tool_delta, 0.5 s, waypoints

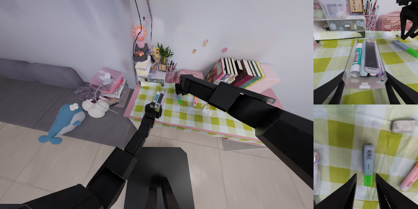R 180 542 410, 2 99 11, 100 -2 -2, 36. L -3 563 326, 30 25 92, 95 0 -31, 71. Base. Camera 598, 0 86 51, 100 0 0

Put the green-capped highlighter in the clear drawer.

R499505508500499501499 L500500500500500500489 B500500500
